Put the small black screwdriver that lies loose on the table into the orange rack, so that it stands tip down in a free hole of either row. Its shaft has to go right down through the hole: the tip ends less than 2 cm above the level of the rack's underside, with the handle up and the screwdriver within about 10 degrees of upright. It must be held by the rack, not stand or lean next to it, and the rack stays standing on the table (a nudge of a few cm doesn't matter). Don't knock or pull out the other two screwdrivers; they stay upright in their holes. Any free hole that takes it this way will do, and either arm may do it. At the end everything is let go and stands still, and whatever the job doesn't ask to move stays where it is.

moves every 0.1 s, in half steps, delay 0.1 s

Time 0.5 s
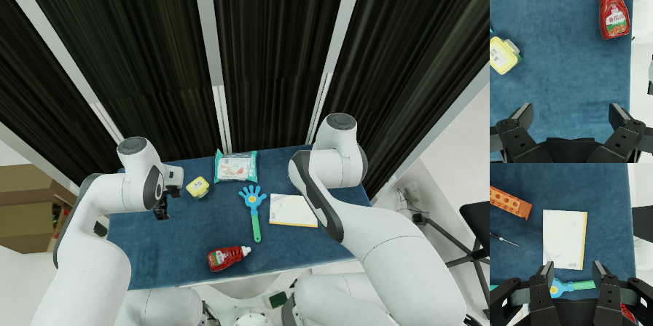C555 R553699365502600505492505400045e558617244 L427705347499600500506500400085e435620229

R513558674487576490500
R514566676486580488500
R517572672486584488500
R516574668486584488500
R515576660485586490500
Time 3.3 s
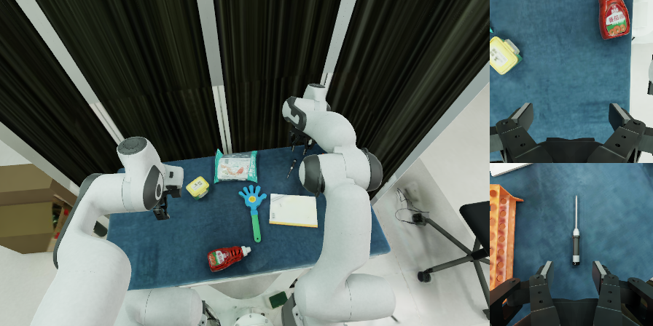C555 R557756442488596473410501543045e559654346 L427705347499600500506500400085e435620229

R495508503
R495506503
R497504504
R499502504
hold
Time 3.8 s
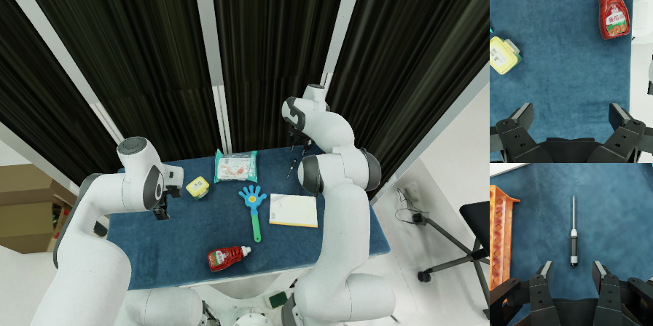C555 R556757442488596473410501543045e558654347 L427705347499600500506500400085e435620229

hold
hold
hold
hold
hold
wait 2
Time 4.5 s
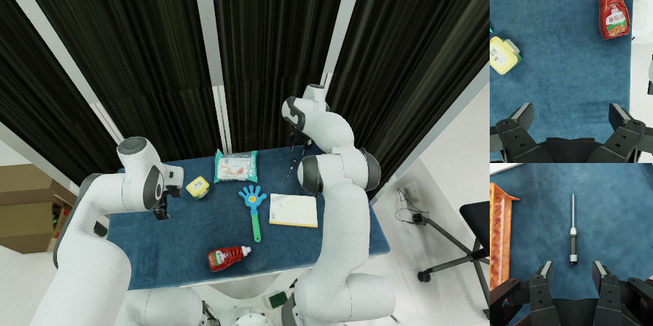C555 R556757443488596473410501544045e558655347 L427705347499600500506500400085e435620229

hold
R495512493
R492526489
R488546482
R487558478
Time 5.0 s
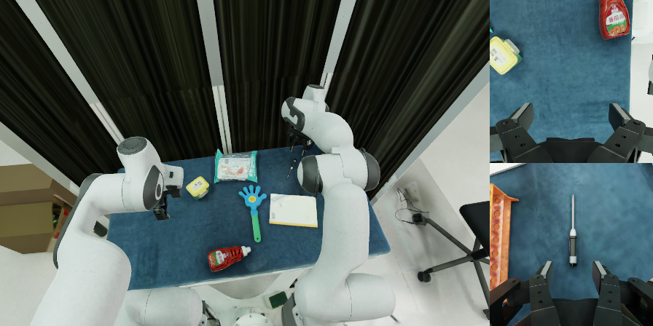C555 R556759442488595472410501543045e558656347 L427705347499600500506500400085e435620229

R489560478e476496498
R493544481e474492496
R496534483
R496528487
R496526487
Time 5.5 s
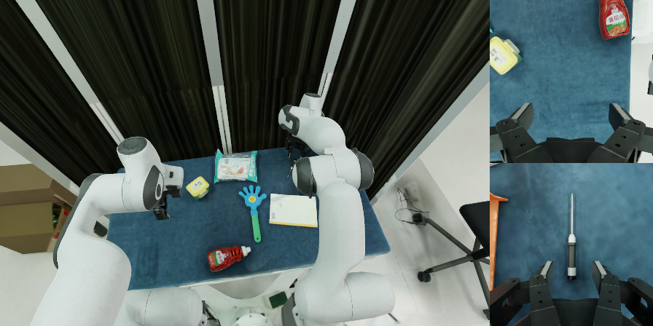C555 R554768439488595471410501543045e555658348 L427705347499600500506500400085e435620229

R500526488
R502526488
R501522490e481494495
R499522490e479494495
R499522490
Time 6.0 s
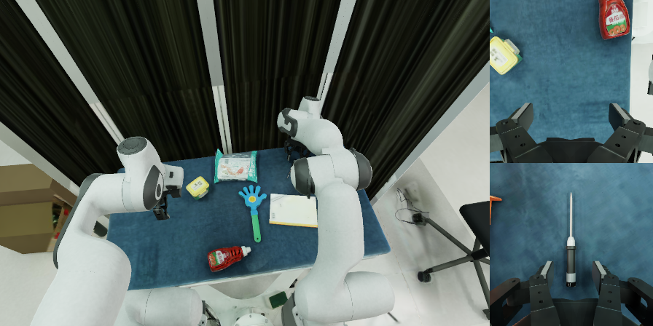C555 R553771438487595471410501543045e554658348 L427705347499600500506500400085e435620229

R498520490
R499516492
R503512492
R505508493
R505506495
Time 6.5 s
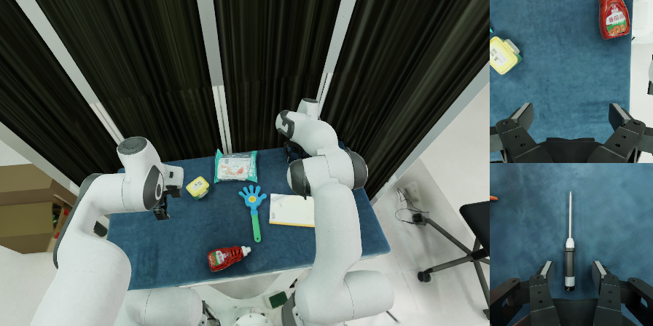C555 R553773438488595471410501543045e551659348 L427705347499600500506500400085e435620229

R503506494
R503506494
R501506494
R501506494
R501506492
R499502492
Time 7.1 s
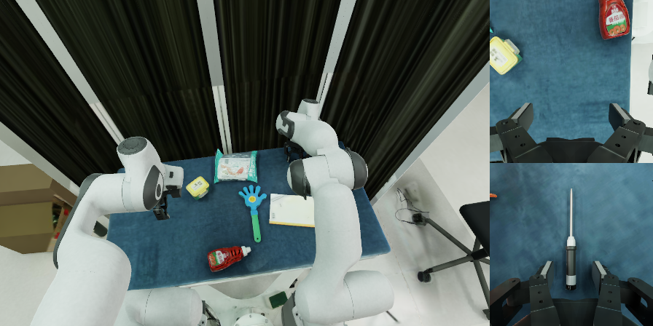C555 R553774438488595472410501543045e551659348 L427705347499600500506500400085e435620229

R499496492
R499494494
R497494493
R499492494502500502460
R499492494502500502460
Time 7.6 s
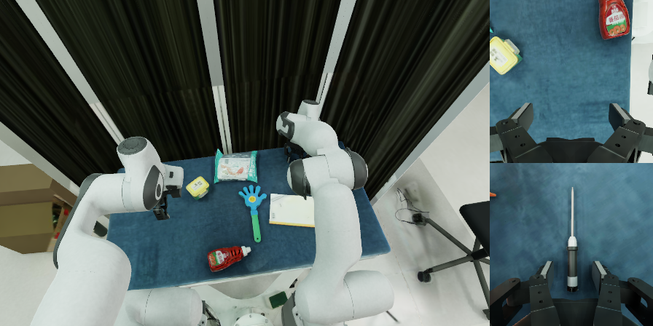C555 R553775438488595473410501543045e551659348 L427705347499600500506500400085e435620229

R499492494500500500460
R499496492500500500470
R499486492500500500486
R499472490500500500489
R504438484504496499489
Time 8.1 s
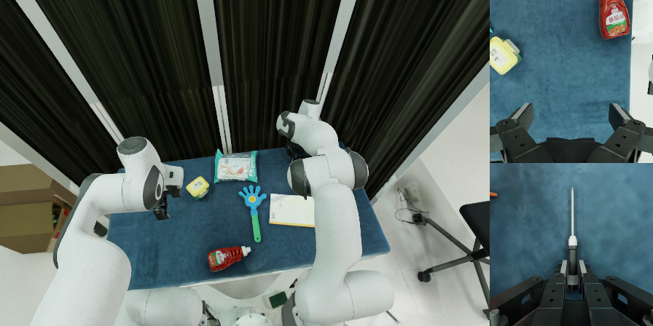C555 R553774438488596473410500543011e551657348 L427705347499600500506500400085e435620229

R507404479509490495489e481420453
R517374470524476491490e475378422
R520358461534464487490
R520364446542454486490
R522376431547448485490
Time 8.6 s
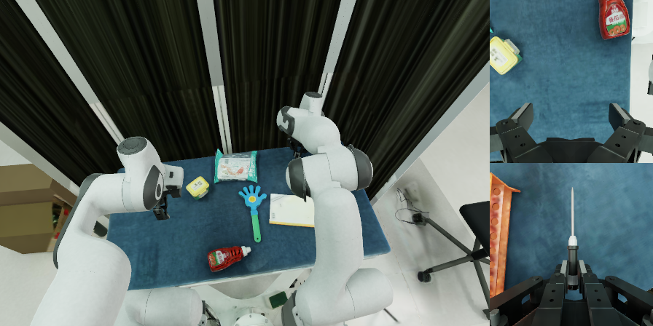C555 R556755439495599489404498529011e549643337 L427705347499600500506500400085e435620229

R526394423548446487490
R528408419550444489490
R528420419552442493490
R528426423553442498490
R523434429550444503490
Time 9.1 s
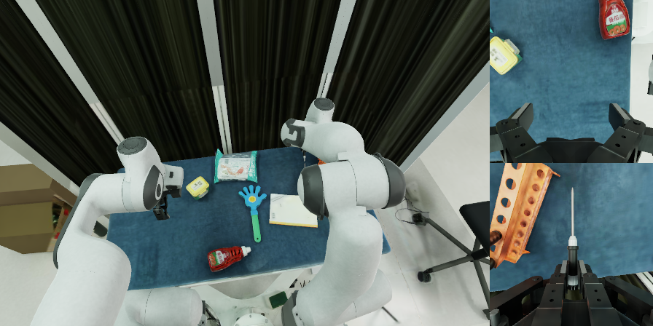C555 R562739431498597523400499494011e552623317 L427705347499600500506500400085e435620229

R512450443536460505490
R511454453532464505490
R503462468526470504490
R500464476527468506490
R499466478525472506490
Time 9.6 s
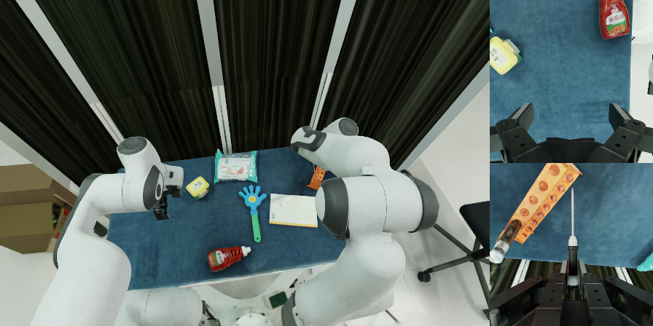C555 R566733423486590542404499471011e557616304 L427705347499600500506500400085e435620229

R504464476529468508490
R503462478527470508490
R504456472534460515490
R505450466541452522490
R508446461546444531490
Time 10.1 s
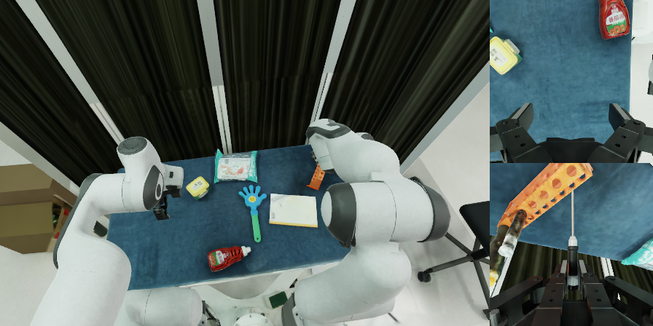C555 R569730420473581552411500455011e559615299 L427705347499600500506500400085e435620229

R517442456549440536490
R521446453549440540490
R521452455546442541490
R516466458541446540490
R513484466533448539490
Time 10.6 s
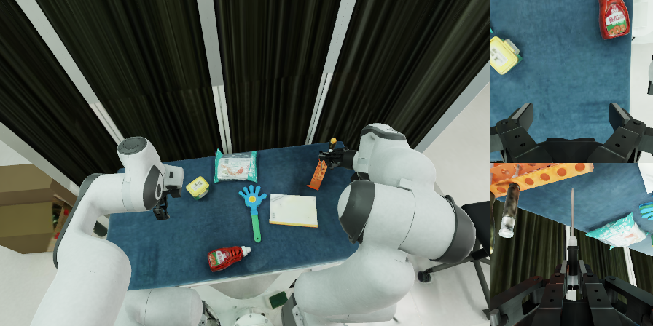C555 R574722410437553556433499426011e566615297 L427705347499600500506500400085e435620229

R513504478523454534490
R513520484516456527490
R510530485508466515490
R508530487501474508490
R502518488497482504490
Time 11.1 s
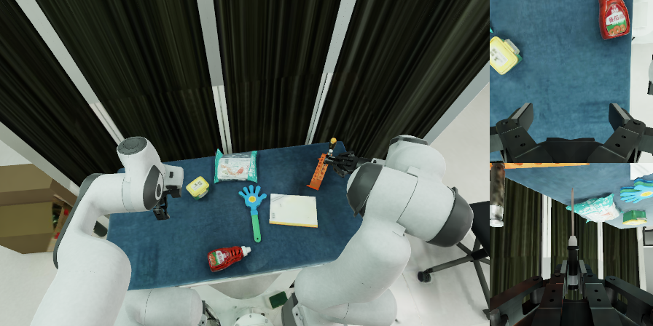C555 R577722405418530549449501414011e574619307 L427705347499600500506500400085e435620229

R498504490498484502490
R496494489498486500490
R496492489498486500490
R496494489498486500490
R494494489498486500490
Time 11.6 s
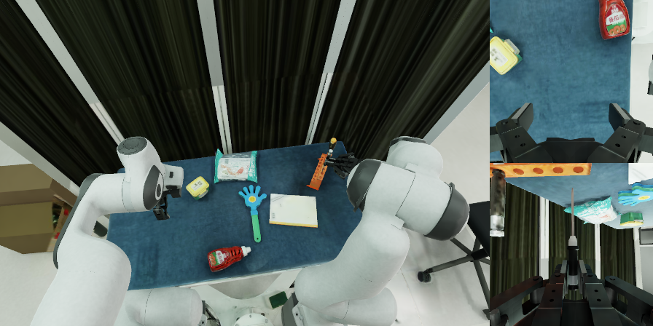C555 R578724405417529548450501413011e575621311 L427705347499600500506500400085e435620229

R494494487498486502490
R494496487498488502490
R494496487498488502490
R496496487498488500490
R496496487498488500490
R494496487498488500490
R494496487498488502490
R496502487498488502490
R500506486498488502490
R500512486498488502490
R500516486498488502490
R498518488498488502490
R498516490498488502490
R495510491498488502490
R495504491498488502490
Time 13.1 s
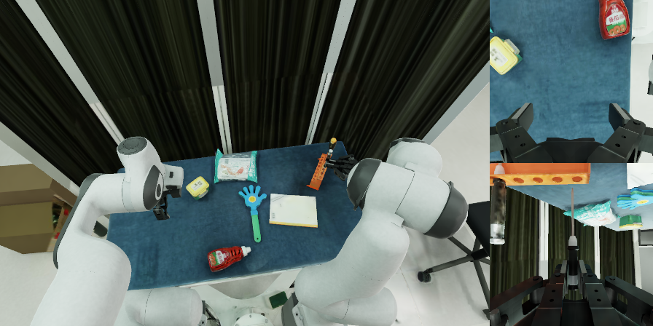C555 R579727404417530547451501413011e576622312 L427705347499600500506500400085e435620229

R497500493498488502490
R497498493498488502490
R497498493498488502490
R497498493498488502490
R495498493497488504490
R497500493498490502490
R498502498498492502490
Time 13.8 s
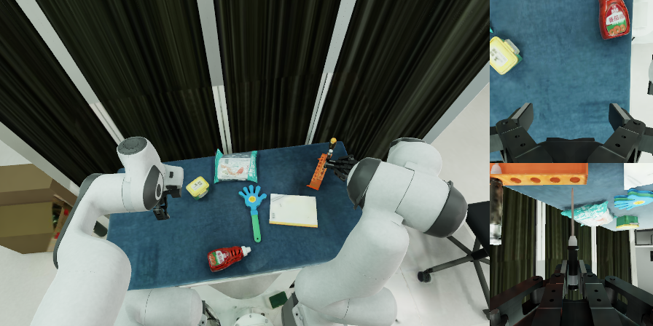C555 R579727404416529545453501412011e576623313 L427705347499600500506500400085e435620229

R496502497498494502490
R496500497
R496500497
R496500497
R496500497
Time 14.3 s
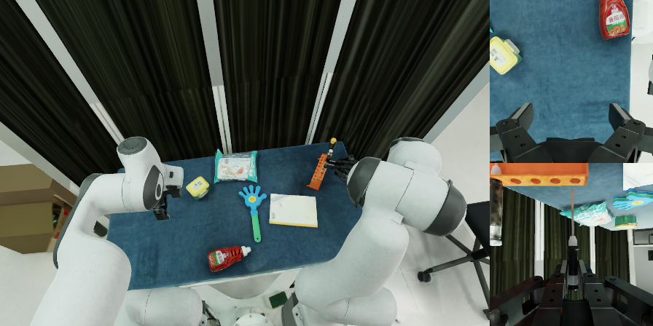C555 R579727404415529544454500411011e576623313 L427705347499600500506500400085e435620229

R496500497
hold
hold
hold
hold
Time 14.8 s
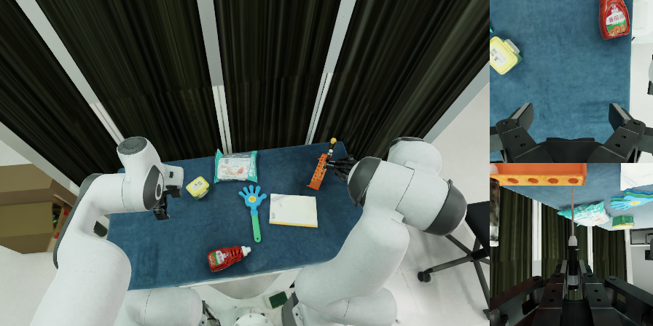C555 R578727403414529543456500410011e577624314 L427705347499600500506500400085e435620229

R500506500
R500512500
R500522500
R500530502
R500542502
R499550504
R501556504
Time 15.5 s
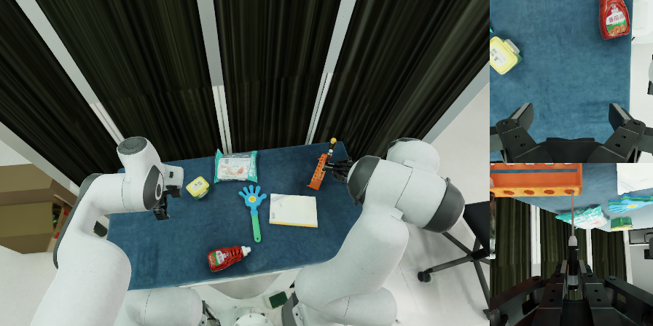C555 R578733403414530541456498410011e578626317 L427705347499600500506500400085e435620229

R501558506
R503544508
R502538510506504501490
R502530512506506501490
R502524514506506501490
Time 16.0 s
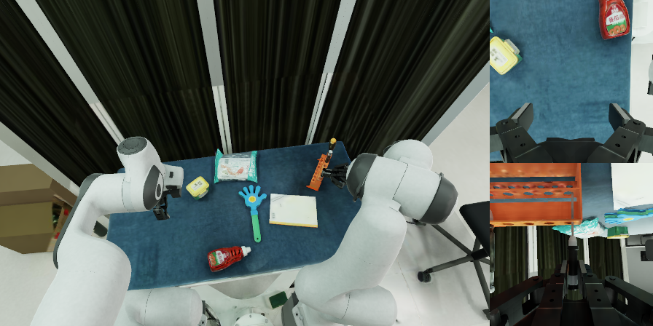C555 R578741402413531539458497409011e580630321 L427705347499600500506500400085e435620229

R502518514506506501490
R502516516508506501490
R502514516508508501490
R504516517508508501490
R504512517508508501490
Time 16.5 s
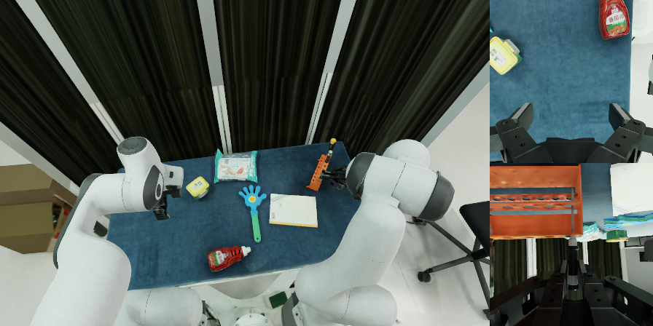C555 R578745401413531539458497409011e581632324 L427705347499600500506500400085e435620229

R504512515508508501490
R502512514506508501490
R502508514506506501490
R502506514506506499490
R502502514508506499490
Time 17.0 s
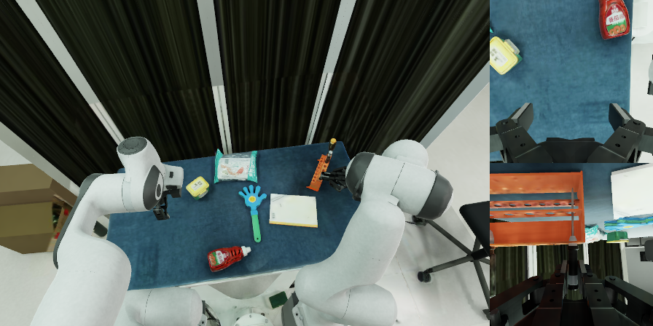C555 R578747401413530539458497409011e581633325 L427705347499600500506500400085e435620229

R502500514508508499490
R502500514506508501490
R502500514506508501490
R502500514506508501490
R504498515506508501490
R504498515506508501490
R504498515506508501490
R502498514506508501490
R502498514506508501490
R501500510506506499490
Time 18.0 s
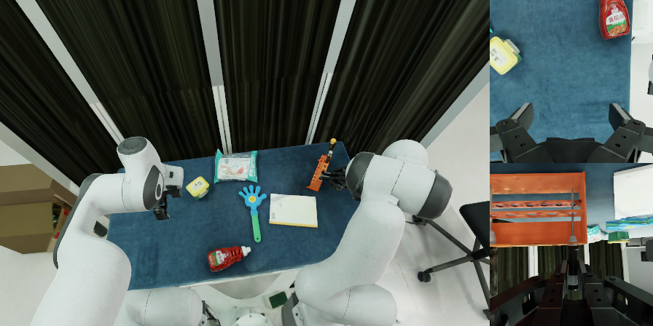C555 R578747402413530540458497410011e581633325 L427705347499600500506500400085e435620229

R501500510506506499490
R501500510506506499490
R501500510504506501490
R501500508504506501490
R501500508504506501490
R501500508504504501490
R501500508504504501490
R501500508504504501490
R501500508504504501490
R501500508504504499527
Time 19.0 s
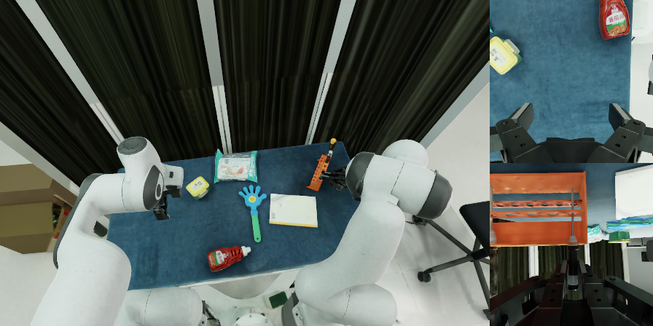C555 R578748402413530540457498410011e581633325 L427705347499600500506500400085e435620229

R501500508504504499527
R499500506504504499527
R499500504502504500517
R500502502502502500505
hold
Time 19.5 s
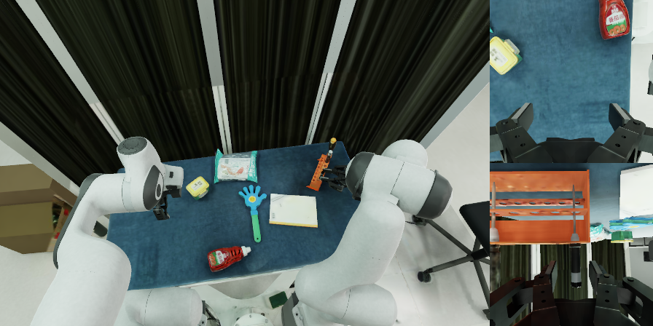C555 R578747403414529542456499410038e581634326 L427705347499600500506500400085e435620229

hold
hold
hold
hold
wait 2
R513494492500500500540
